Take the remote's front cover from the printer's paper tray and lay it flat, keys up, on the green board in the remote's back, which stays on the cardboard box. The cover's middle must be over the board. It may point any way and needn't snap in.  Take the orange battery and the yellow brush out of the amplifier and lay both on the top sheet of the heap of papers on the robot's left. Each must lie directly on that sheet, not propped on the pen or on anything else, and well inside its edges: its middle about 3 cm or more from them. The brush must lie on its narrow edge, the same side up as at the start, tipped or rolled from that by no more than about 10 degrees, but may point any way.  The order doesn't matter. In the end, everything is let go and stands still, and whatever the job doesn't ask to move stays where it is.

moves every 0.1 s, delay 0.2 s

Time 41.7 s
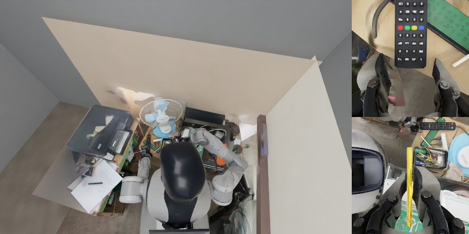C558 R500799362430572503498494600007e605778317 L427900384494572569600500509063e435802280

L502453494503510499500
L501449496503515499500
Re504493501 L504449497503517498500
Re505492502 L503448499504518498500
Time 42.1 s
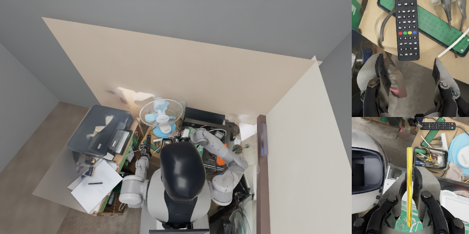C558 R500799362430572503498494600007e605778317 L428884381502571571600499498063e432802268

L502449498504518498500
R488501500 L501450498503518499500
R477500500 L502450498503518499500
R470500499499499501494 L503450498504518498500
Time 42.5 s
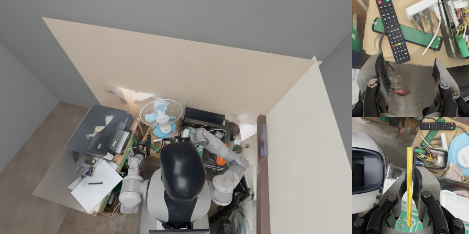C558 R500799363430572503498495600007e605776318 L431864380524568570596495472063e422799261

R470500500 L503452498503518498500
R471501501 L504455496503518499500
R471500501 L506455496504518499500
R472500501 L509459494504518499500e463480509
